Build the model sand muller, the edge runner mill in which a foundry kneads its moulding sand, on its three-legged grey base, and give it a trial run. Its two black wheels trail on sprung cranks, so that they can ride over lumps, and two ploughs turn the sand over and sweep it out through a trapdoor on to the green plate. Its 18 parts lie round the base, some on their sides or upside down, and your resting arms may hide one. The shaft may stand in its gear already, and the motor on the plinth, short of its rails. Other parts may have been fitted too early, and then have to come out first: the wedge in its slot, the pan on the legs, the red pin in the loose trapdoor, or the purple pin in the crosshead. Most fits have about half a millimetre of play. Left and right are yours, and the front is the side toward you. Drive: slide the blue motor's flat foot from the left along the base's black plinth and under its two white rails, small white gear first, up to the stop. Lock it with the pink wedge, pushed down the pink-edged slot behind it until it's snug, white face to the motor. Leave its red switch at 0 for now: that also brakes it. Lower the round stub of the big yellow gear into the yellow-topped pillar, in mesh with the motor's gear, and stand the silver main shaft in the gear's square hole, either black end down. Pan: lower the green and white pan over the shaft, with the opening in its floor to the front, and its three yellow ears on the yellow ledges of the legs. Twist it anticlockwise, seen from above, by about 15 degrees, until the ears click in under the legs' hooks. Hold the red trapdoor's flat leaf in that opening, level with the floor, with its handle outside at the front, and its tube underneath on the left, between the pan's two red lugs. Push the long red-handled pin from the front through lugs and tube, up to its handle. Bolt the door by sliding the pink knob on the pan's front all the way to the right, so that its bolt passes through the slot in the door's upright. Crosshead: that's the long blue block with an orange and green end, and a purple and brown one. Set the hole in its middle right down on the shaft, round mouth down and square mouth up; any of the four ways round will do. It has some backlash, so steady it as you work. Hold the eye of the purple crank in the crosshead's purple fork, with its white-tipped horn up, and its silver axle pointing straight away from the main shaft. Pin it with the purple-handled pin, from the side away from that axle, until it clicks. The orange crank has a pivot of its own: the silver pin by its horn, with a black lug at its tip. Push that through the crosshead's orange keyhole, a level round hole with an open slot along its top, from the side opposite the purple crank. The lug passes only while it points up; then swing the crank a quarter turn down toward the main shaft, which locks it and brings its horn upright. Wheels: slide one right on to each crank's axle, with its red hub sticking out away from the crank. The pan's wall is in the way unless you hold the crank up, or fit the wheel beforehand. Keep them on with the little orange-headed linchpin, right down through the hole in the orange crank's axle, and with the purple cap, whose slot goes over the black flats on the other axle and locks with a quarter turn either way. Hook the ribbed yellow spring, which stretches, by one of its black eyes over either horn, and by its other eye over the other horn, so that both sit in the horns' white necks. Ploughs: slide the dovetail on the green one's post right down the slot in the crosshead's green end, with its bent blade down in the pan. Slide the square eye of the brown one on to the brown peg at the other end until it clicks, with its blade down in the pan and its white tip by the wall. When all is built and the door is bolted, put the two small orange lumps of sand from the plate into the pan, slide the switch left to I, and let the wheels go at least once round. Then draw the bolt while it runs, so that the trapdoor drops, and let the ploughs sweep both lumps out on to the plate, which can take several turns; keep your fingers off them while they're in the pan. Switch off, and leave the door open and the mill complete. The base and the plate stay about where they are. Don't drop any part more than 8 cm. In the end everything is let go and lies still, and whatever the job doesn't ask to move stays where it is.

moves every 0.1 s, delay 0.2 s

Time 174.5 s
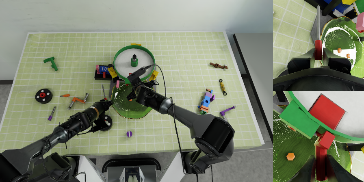C566 R509685335493585553584477549014 L470692318526575561586453521014

L516499480498511484490
L522498474496513482490
L527497468496515480490
L532492479498513482490
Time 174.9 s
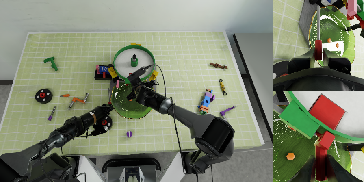C566 R509685335493585553584477549014 L475693313546567558578438511014

L533489491500510486490
L529491499500506489490
L525492502500504491490
L517494501500503494490
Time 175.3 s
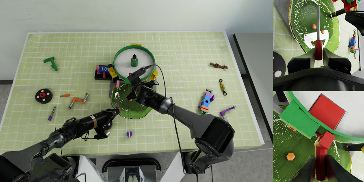C566 R509685335493585553584477549014 L485691307565558550566425502014

L513496504500502496490
L511497506
L511498507
L510498506500501498490
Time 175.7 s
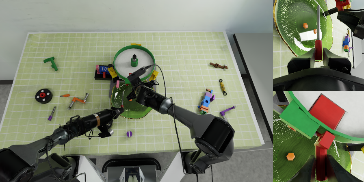C566 R509685335493585553584477549014 L490689309569554548562422499014

L509498506
L509498506500501498490
L509498506
L508499503
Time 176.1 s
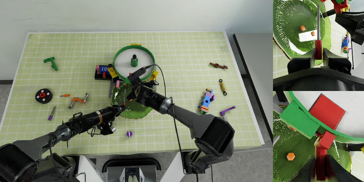C566 R509685335493585553584477549014 L492689312569554548562421499014

L506499501
L505499500
L504499499
L503500499
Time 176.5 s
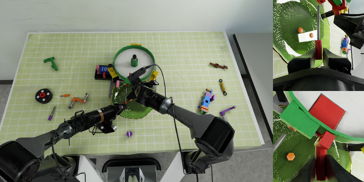C566 R509685335493585553584477549014 L493689313570553548561421498014

L503500499
L503500499
L503500499
L502499499
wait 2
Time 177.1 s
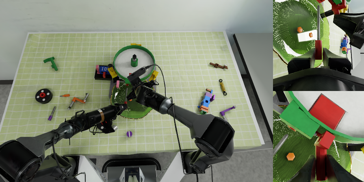C566 R509685335493585553584477549014 L494689313570553548561421498014

hold
L501500500496498500490
L502501501491497501490
L501502501492497501490
L499504500495498502490
L497504499498499503490
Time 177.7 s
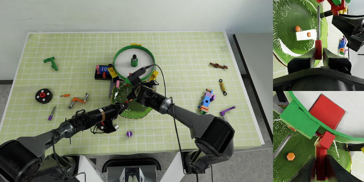C566 R509685335493585553584477549014 L495688313571553546559419504014

L497504500
L497504501
L497503501
L497502500
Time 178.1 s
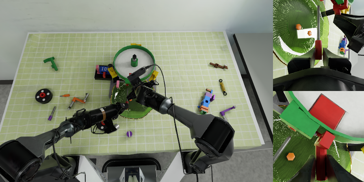C566 R509685335493585553584477549014 L495688313570555545559420507014

L498502500
hold
hold
hold
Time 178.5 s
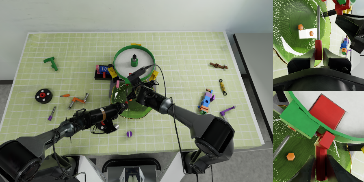C566 R509685335493585553584477549014 L495689313569557545561421507014

L499499501503500500490
L499499503506501499490
L499499504508501499490
L499500503508502499490
L499501502504501499490
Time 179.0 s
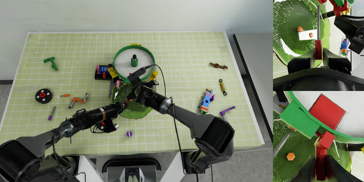C566 R509685335493585553584477549014 L495688314569555547561421503014

hold
L499502499
L499502499
L499502499
